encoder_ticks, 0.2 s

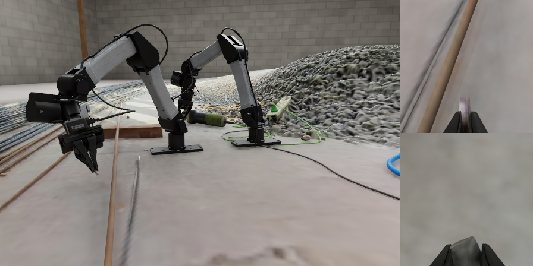R joints 36 109 83 -56 -9 -44, 298 84 80, 2 22 -98, 99 -16 -1, 20. L joints 128 120 88 -47 -47 -60, -361 427 83, -66 -34 -67, -30 94 -18, 6. Camera -1052 344 304, 95 -24 -21, -25 -97 -1
2454,3283,2992,1415,1943,1548,20,3502,3410,3050,1516,1513,1363,6

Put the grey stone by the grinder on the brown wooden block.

2495,3332,3074,1382,1948,1567,15,3475,3317,2965,1547,1586,1439,1
